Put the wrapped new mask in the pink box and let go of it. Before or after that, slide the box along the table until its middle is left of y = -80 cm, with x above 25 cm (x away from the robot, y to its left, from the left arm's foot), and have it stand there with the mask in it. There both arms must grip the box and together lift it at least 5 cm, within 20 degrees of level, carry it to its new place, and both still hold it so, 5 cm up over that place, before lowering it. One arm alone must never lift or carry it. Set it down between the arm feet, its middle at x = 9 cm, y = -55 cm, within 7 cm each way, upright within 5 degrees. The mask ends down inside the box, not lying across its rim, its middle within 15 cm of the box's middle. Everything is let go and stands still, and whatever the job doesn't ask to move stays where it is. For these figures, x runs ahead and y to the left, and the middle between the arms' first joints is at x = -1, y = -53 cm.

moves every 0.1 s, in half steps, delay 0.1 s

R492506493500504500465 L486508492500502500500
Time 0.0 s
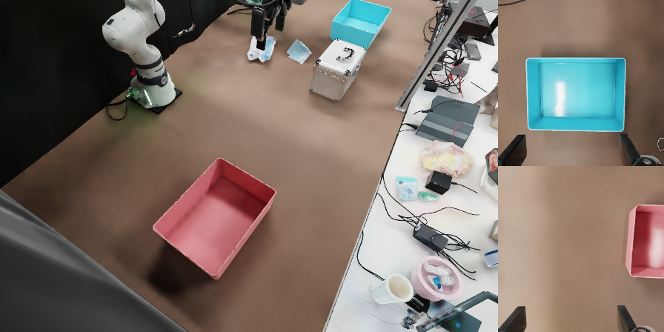C555 R517594414500600505447504415087e423548480 L664601634508600499449503414088e564550705

R486512486500510500465 L471514487500504500500
R474522477500516500466 L448526474500508500500
R466528470501522498483 L429532467500512500500
R458532465499528497500 L406540460500514500500
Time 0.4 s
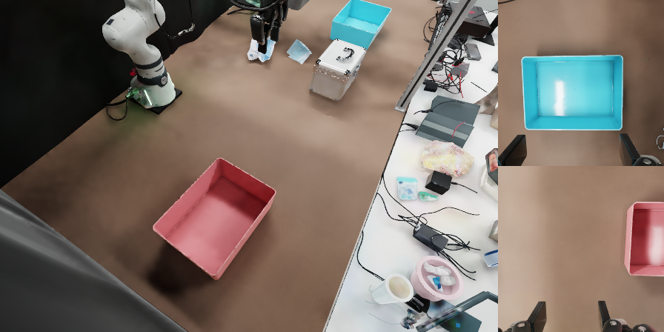C555 R516597412500600505445504417053e423548479 L662603631506600500447503415088e563549705

R449534464499532497500 L391544459498516499500
R441538463500536496500 L375550457498516499500
R433540462500538496500 L367554456498518499500
R426544457500542496500 L361558456498518499500
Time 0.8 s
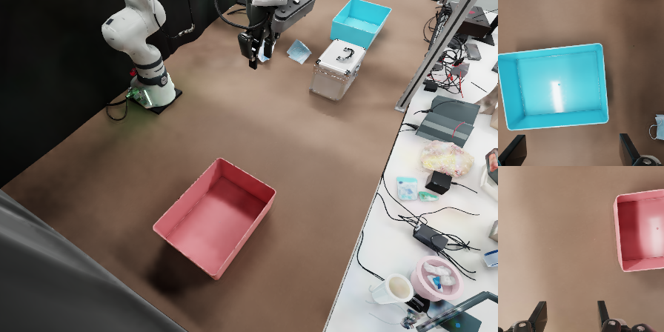C555 R511602405500600505435504424052e422548479 L650610624505600500440503420088e558548705

R423548456500546496500 L361558456498518499500
R421550455500548496500 L361560456498518499500
R421552455500548496500 L363560455498518499500
R423552456500548496500 L365560456496516499500
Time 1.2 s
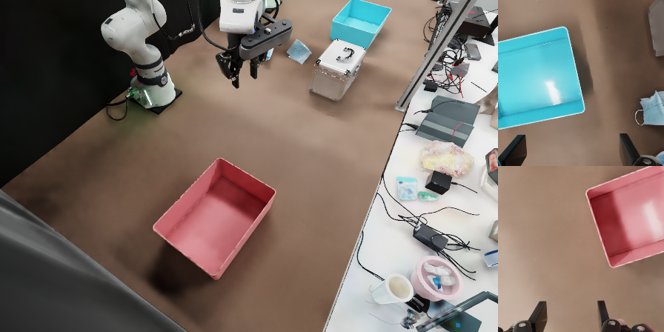C555 R501610396502600505420504440052e417547479 L631619615504600500431503427088e549546707

R423552454500548496500 L368558454496516499500
R425552455500548496500 L369558455496516499500
R427550455498548495500 L369556455497516501500
R428550454498548495500 L370556453497516501500
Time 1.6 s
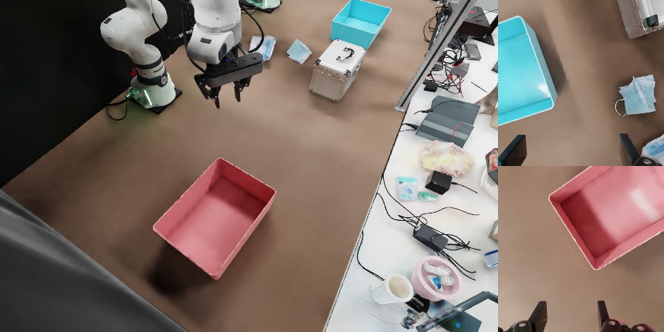C555 R489621385503600504407504463052e414547478 L609630605503600499423502436088e543545707

R430550454498548493500 L373556452497518501500
R430550454500548494500 L373558450497518501500
R431552455500548494500 L373560446497518501500
R436556454500548494500 L374562442497516501500
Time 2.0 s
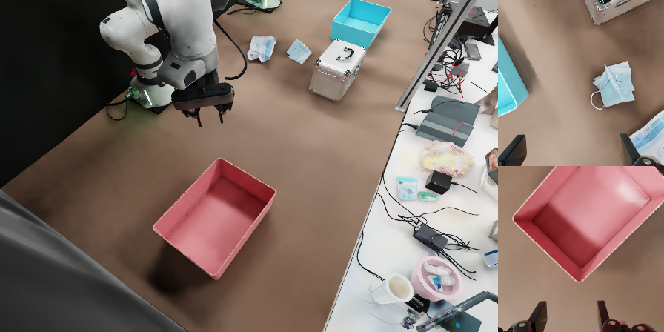C555 R478630376504600502401505485052e413547477 L589639597503600500416502445088e541545706

R444562451500548494500 L376566438497518501500
R448570451500550494500 L380570438499518502500
R451574447500550494500 L387574438500518500500
R453580448500550494500 L393580438500518500500
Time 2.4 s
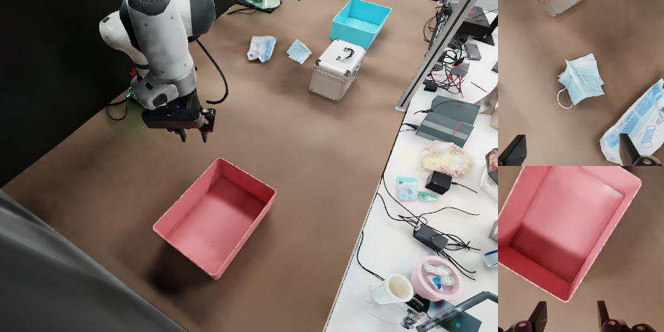C555 R467639369506600500400506508052e412547475 L569648589501600499411500454088e542546702

R453580448500550494500 L394584436500520500500
R457582450500548496500 L396588435500520500500
R459582450500548496500 L397590433500520500500
R463578456500546496500 L398592431500520500500
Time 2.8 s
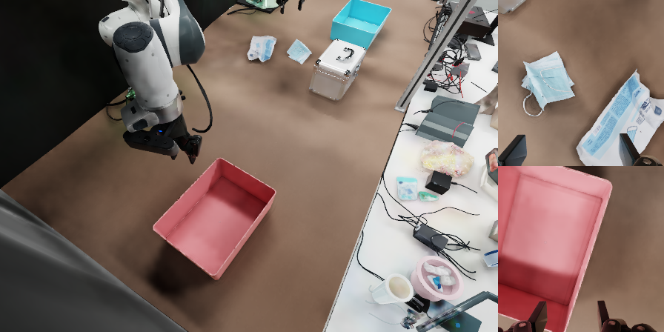C555 R458652361506600498405506531052e415549470 L552661581501600499407500463088e546549694

R466576459500544496500 L400594430502520501500
R473568464500540496500 L410592432501518503500
R476562467500536496500 L418590435499516502500
R483554472500526496500 L435580441499510502500
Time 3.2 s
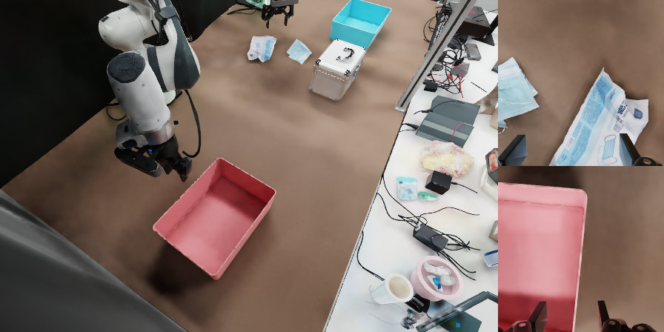C555 R452663356506600496413507549052e418552465 L536675575500600501403500474088e551555682

R486548475500518496500 L447572448498506499500
R489540479500512496500 L461558455
R490534481500508496500 L471546459
R497520486500506496500 L484526468
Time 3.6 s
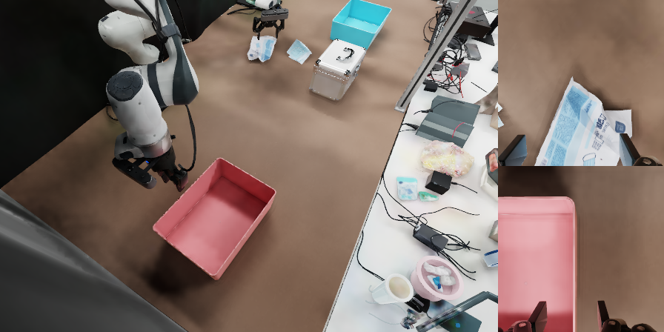C555 R450670353505600496417507555052e421554461 L527685570499600502403499478088e554562672

R500508489 L495510474
R504500491 L503500480
R505496491 L507496481496500494500
R505496491 L508496484496500494500
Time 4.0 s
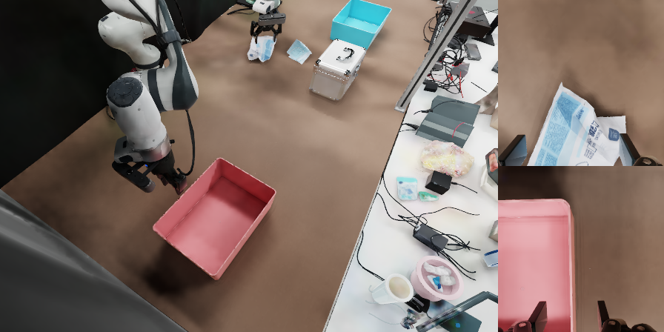C555 R449673353505600496418506557052e422555460 L525689568498600502403499478088e554565669

R505496491 L502498488
R503496493 L500500494
R502498494
R501498496
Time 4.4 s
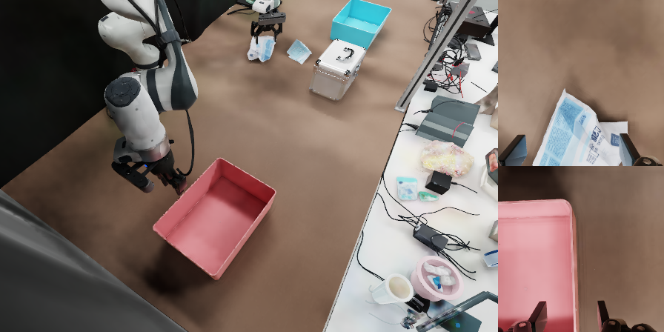C555 R449673352507600495419508558052e422555460 L525688566501600500402501478088e553565668

hold
hold
hold
hold
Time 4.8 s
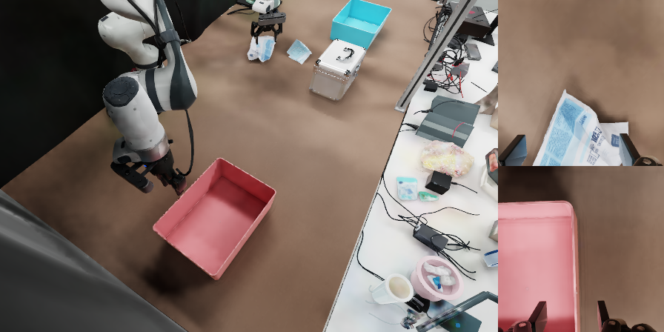C555 R449673352507600495419509558052e421555460 L525688566501600500403501478088e553565668

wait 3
R508510512 L502516501
R517518523 L504534501
R527534536 L506558502
R532546546 L505576504501502503500
R528558545 L502582507
R522558538 L500578506
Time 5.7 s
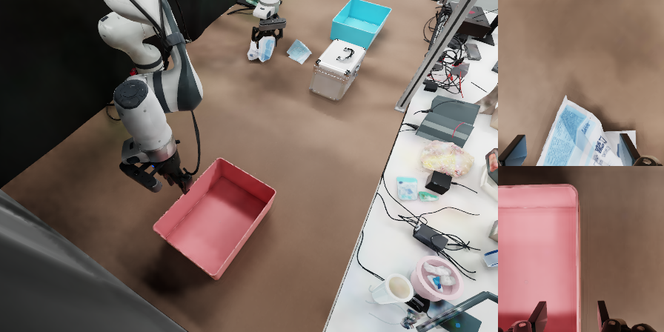C555 R453677355508600496417509556052e423555459 L527696566501600500402500478088e555568665

R515550529 L498560506
R508544518 L499546504
R506536513 L499532502
R503530510 L501524498
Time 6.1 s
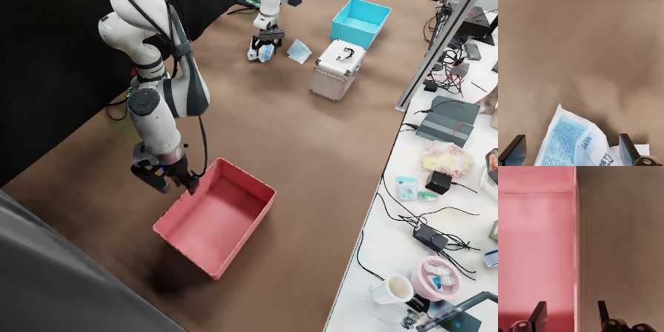C555 R455684358508600496417508556052e425556458 L526706567499600500402499479088e556573661

R503524510 L501518498
R500516511 L501512498
R500514511 L501512498
R501514509 L501514498
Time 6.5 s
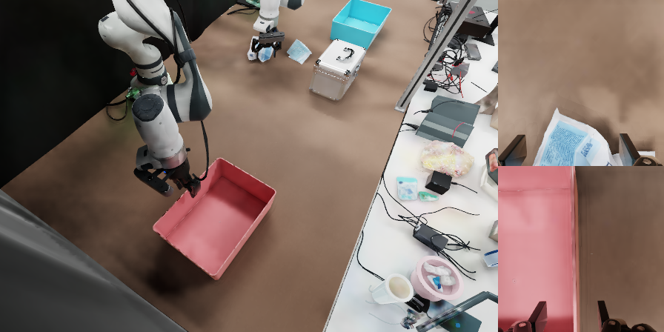C555 R456688358507600496418508557052e427558456 L526709567499600500402499479088e556575660

R501518509 L501516498
R501520509 L501518498
R499516508 L501512498
R499510508 L501506498
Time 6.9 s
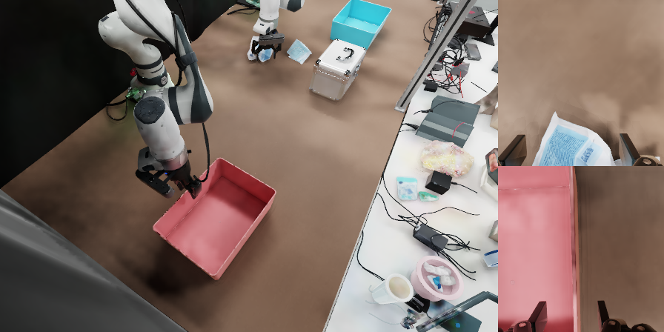C555 R456690358507600496419508557052e428559456 L526711567500600500402500479088e556576659

R497504507
R499500508
R499498508
R499498508
R499498508
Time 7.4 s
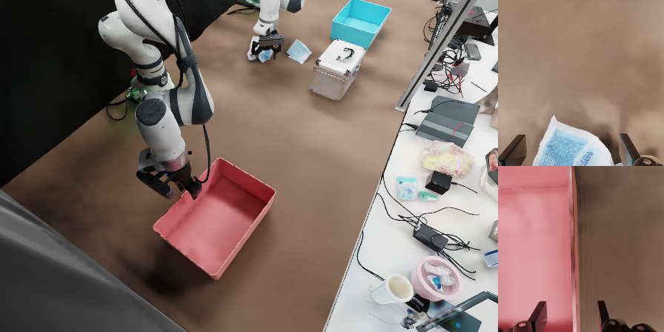C555 R456692358507600496419508558052e428559455 L526712567499600500402499479088e556577658

R498498510
R499496508
R499496508
R502494507
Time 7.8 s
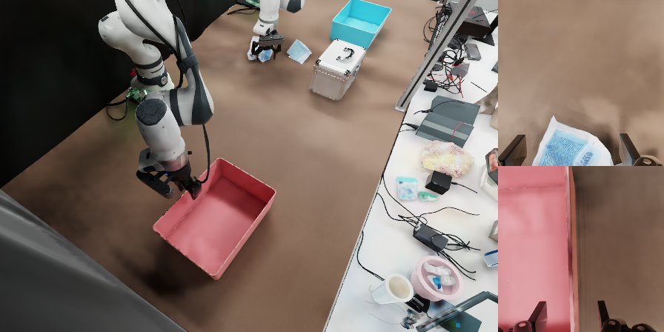C555 R456692358507600495419508558052e428559455 L526713567500600500402500479088e556577658

R502492505
R502492505
R500492504
R499494504
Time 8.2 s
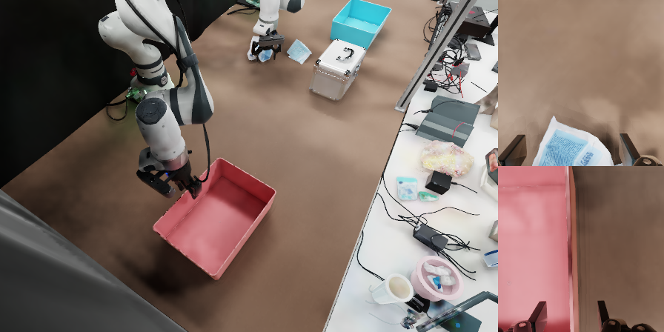C555 R456692359507600495419509557052e428559456 L526713567500600500402500479088e556577658

hold
hold
hold
hold
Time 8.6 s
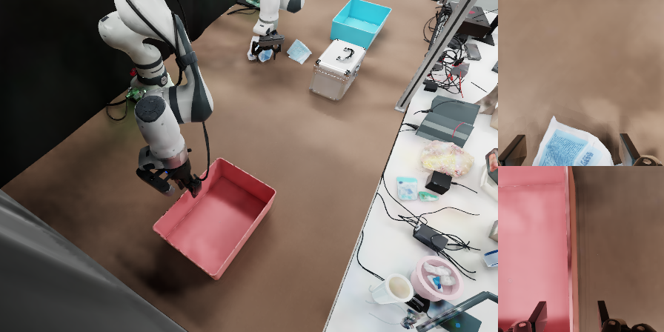C555 R456691359508600495419509558052e427558456 L526712567500600500402500479088e556577658

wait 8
R501502498500498500460 L499502502501502498460
R501502498500498500460 L499502502501502498460
R501502498500498500460 L499500502500500500460
R501502498500500500466 L499500502500500500460
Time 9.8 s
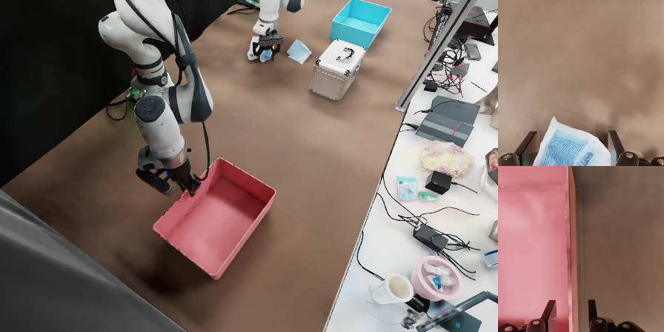C555 R456691359507600495418509557026e427558456 L526712566500600500402500479068e556576658

R501502498500500500482 L501500503500500500460
R501502498500500500489 L501500503500500500460
L501500503500500500460
hold
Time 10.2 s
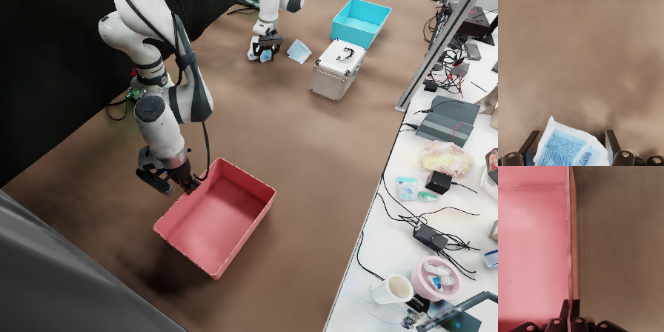C555 R456691359507600495418509557004e427558456 L526712567500600500402500479065e556576658

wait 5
R501494498502500505496 L500488500
R500486500505500508496 L500474500
R505482510507496511496 L500456500
R507480520507492511496 L497440501
R513484535503488510496 L496424505
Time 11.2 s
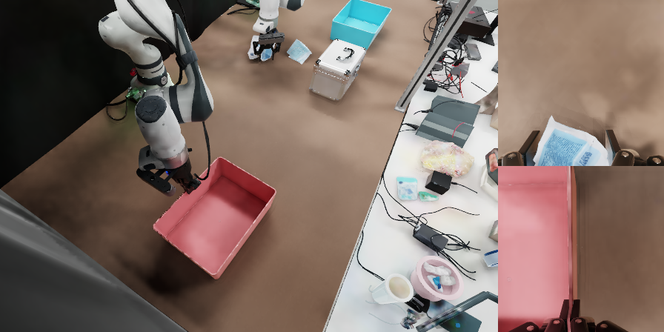C555 R456690360506600497417507556004e428558457 L527710566501600499402501480065e555575660

R516486549502484507495 L495412509
R520486567500480504495 L491410512507492505490
R521484587500474504495 L493412512506486507490
R522484607501466503495 L491424512506478507490
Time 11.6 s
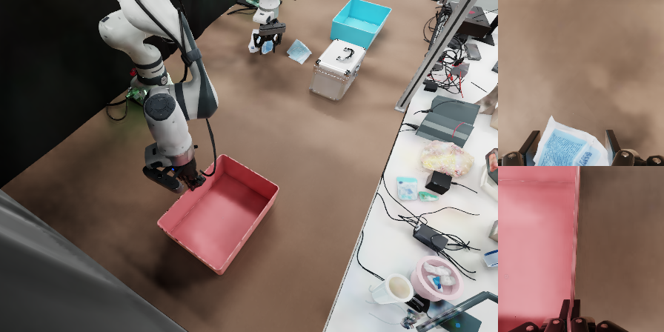C555 R459690363504600498414504550005e428558458 L528698565503600498403503477065e554569664

R523484620499460502495 L492436510505472508490
R515484597499468502495 L489458511505478508490
R512484599498466499495 L491462507505474508490
R509484600498462499495 L492462505505470508490
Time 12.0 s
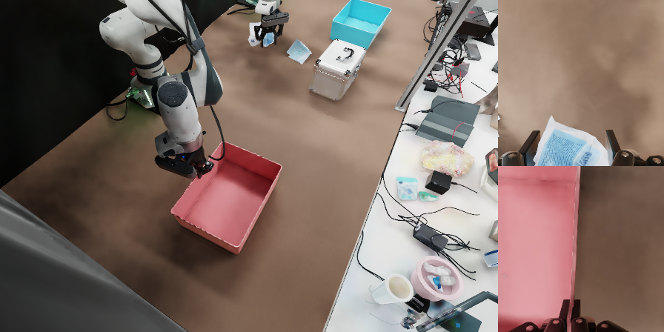C555 R463690376503600500407503538005e426554464 L529689565504600498406503467065e552565668

R510486609498458499495 L494454500505466508490
R511484618497456501495 L496448494505464508490
R514484621496454499495 L501444485505464508490
R514484623496454499495 L504444478505464508490
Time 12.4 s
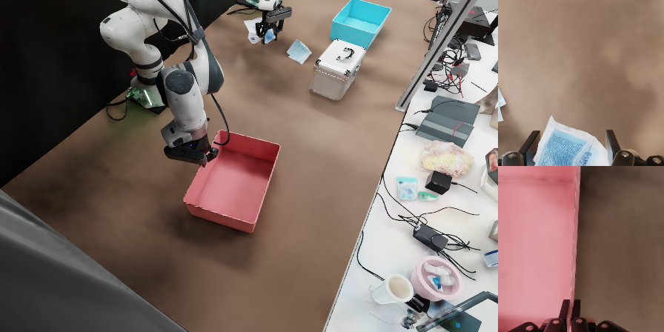C555 R466690388503600501402502521005e422551469 L530684565504600498412502452065e551563670

R512484622496454499495 L509450471505464508490
R510484621496454499495 L510456467505462510490
R511482619496454499495 L512462464505462510490
R511484619496454499495 L512466462505464510490
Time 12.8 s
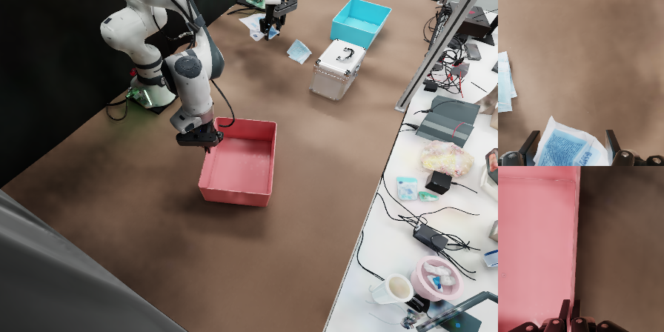C555 R468690403502600501400502502005e417548476 L533677563504600499423502436065e551562672

R511484618496454499495 L512472457505464510490
R511484618496454499495 L509480454505464510490
R505484588497466497495 L498490461505474510490
R505484588497466497495 L495498457507474511490
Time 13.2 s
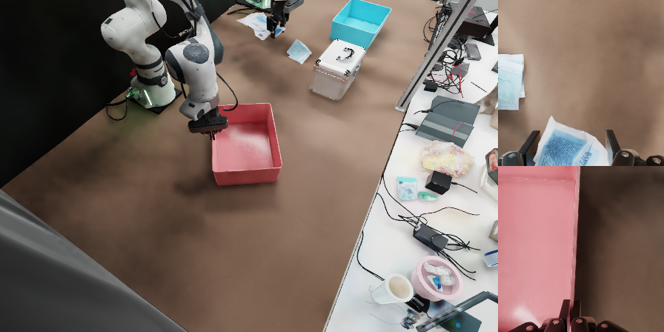C555 R471690416502600502401502484005e413546481 L538672559504600498434502425065e551562672

R505486589496464499495 L495504456506472513490
R502486575494470498495 L492506459506478513490
R506486586494468498495 L497508456506476513490
R508486593494464498495 L501508453506474513490
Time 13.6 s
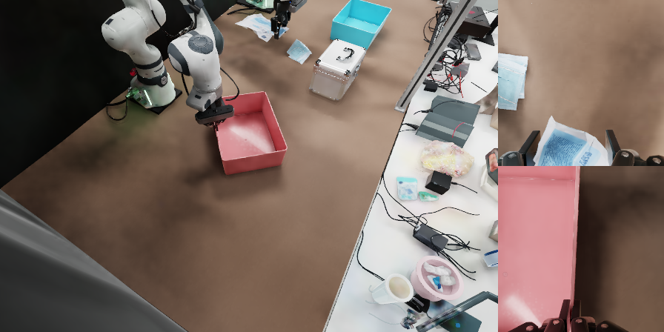C555 R473690428502600503405503469005e409545485 L542671555505600498446501416065e551564669

R505486579495468496495 L497508458506478513490
R507486588495468496495 L497508456506478513490
R508486593495466496495 L498508454506474513490
R506488581496470499495 L494508459506478513490
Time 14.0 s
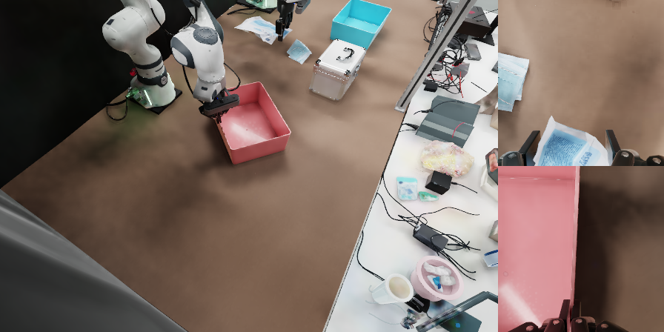C555 R475690438502600503410503457005e406544488 L545671551504600499456501410065e552566666

R509488589496468499495 L497510456504476512490
R510488593497466497495 L497510456504476512490
R508488586497470497495 L498510459504478512490
R510488593497470497495 L498510459506476513490
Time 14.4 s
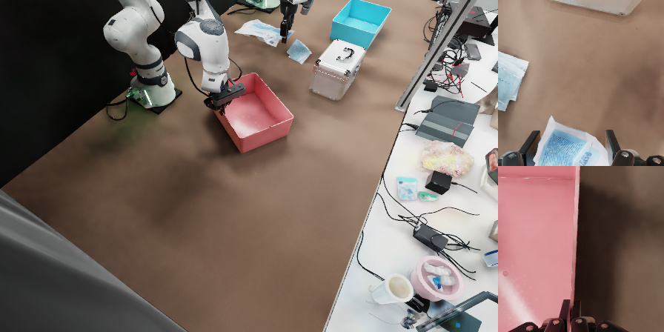C555 R478690450501600503416503445005e404544491 L548670547504600498468500405065e553569664

R512488599497470497495 L499512457506476513490
R513488597497470497495 L498512459506476513490
R516488600498472495495 L492514465504484512490
R517488603500472496495 L485514473505492510490
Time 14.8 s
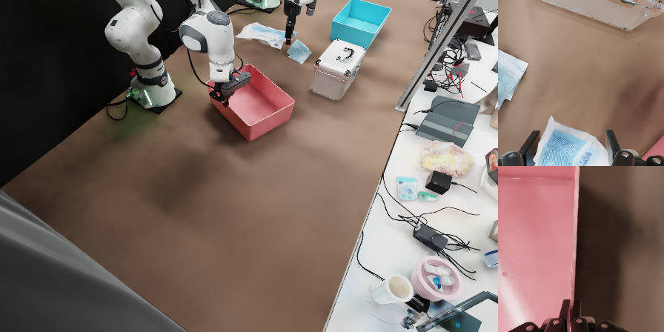C555 R481690462501600503425502434005e402544493 L551670544503600499479500402065e553572661

R515488597500474496495 L479512481505496510490
R518488599500476496495 L480510486507498511490
R518488599498476495495 L481510488507498511490
R520490595497478497495 L483510487505498510490
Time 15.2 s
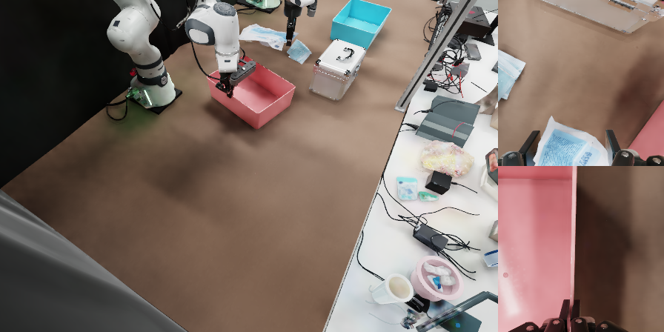C555 R485689475501600503434503425005e402544494 L551671543503600499481500402065e553574660

R523490596497480497495 L487510484503500510490
R530490597499482497495 L492504482500500506490
R534490592499486497495 L497496484
R540492592499488497495 L502488490
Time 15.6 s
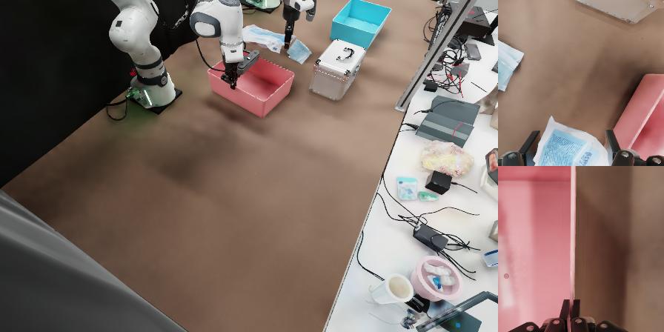C555 R489689488501600503443503418004e402544496 L549673542499600502483502402065e553576658

R546496592500490500496 L503486497
R546500582500494500496 L504490501
R548502576 L500494504
R547502567 L500498506
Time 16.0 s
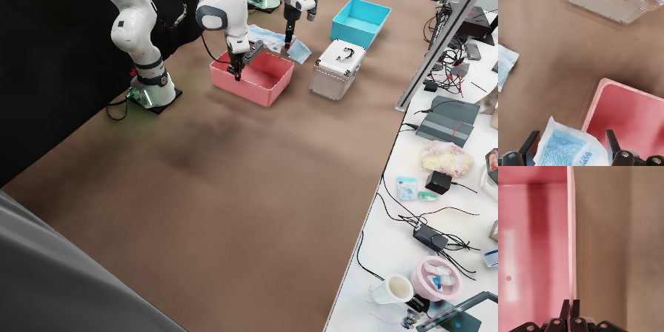C555 R493688500502600503449503414004e405544497 L549672540498600501482501402065e553577657

R546502560500502500496 L500498506
R538500546 L502498507
R534500541 L502498507
R532498534 L502498507
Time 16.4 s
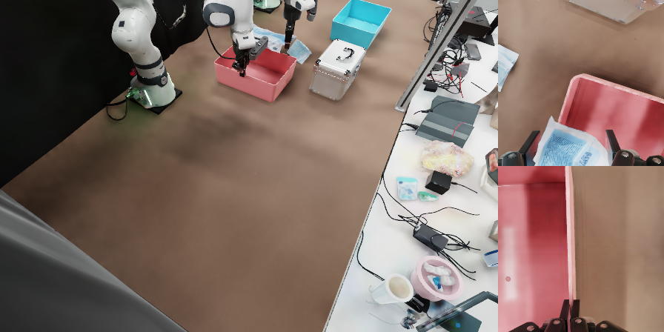C555 R498688507501600503450503413004e410545498 L549672540498600501482501402065e553577657

R529496530 L502498507
R529496530 L502498507
R528496528 L502500507
R525496524 L500500506
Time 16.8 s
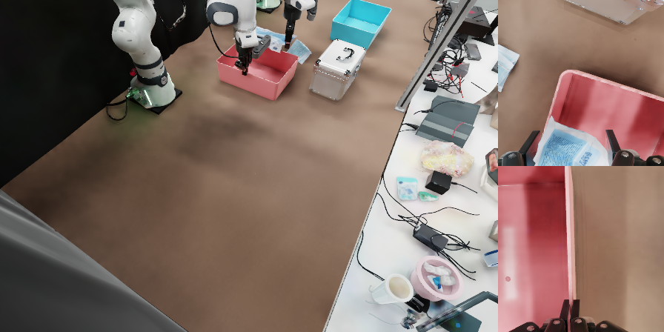C555 R500689510501600503450504413004e413545498 L549672540499600501482501402065e553577657

R520498520501504498496 L500502504
R516502515
R512504513503504497496
R513506511504504495496
